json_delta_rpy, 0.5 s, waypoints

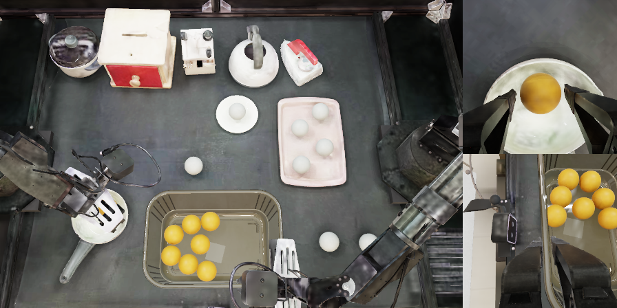R -261 -43 125, 6 71 -70, 100 -1 8, 7. L -93 235 27, 10 -10 -99, -67 -74 0, 48. Camera -294 -12 867, 35 -2 -93, -3 -100 1

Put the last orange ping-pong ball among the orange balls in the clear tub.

{"right": {"grip": 0.00}, "left": {"position": {"x": -6.6, "y": -3.3, "z": 51.7}, "rotation": {"roll": 0.7, "pitch": 0.1, "yaw": 0.0}, "grip": 0.17}}
